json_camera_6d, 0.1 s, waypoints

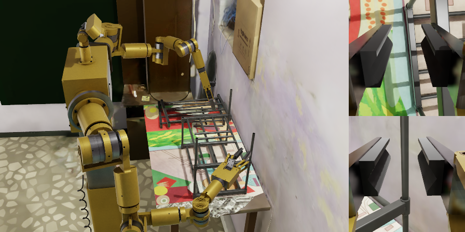R 312 164 1715, 57 -46 68, 82 32 -47, 26. L 216 -56 2163, 31 85 42, 4 43 -90, 27. Camera 1426, 0 -83 -56
{"right": {"position": [0.312, 0.164, 1.715], "rotation": [0.001, -0.827, -0.562, 0.821, 0.321, -0.472], "gripper": 0.026}, "left": {"position": [0.216, -0.056, 2.163], "rotation": [0.948, -0.302, -0.100, 0.043, 0.434, -0.900], "gripper": 0.027}}

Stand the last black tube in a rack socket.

{"right": {"position": [0.311, 0.165, 1.718], "rotation": [0.001, -0.827, -0.562, 0.821, 0.322, -0.472], "gripper": 0.028}, "left": {"position": [0.214, -0.016, 2.245], "rotation": [0.973, -0.217, -0.080, 0.033, 0.473, -0.881], "gripper": 0.028}}
